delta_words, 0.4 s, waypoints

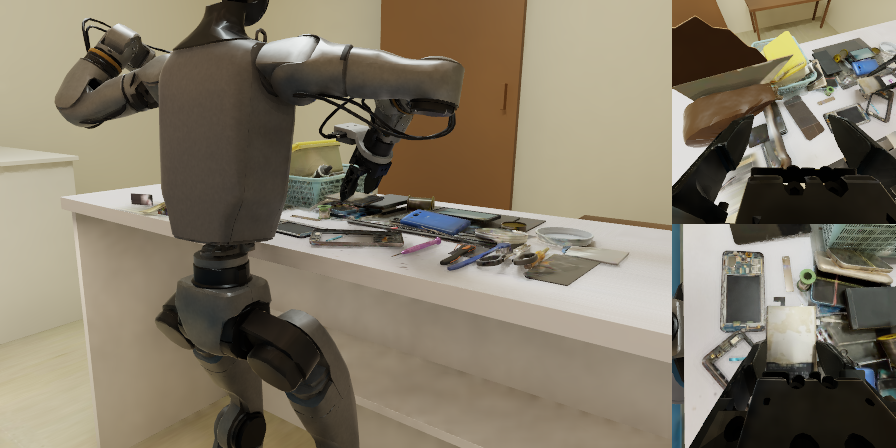R 37 162 979, -33 84 44, 71 -9 70, 55. L -277 7 1152, 71 59 38, 49 -2 -87, 82. Camera 234, 0 22 98, 100 0 0

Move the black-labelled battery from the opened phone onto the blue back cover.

R right 102 down 10 near 3 tipaway 4 cw 3 tipright 3 close 10 L right 0
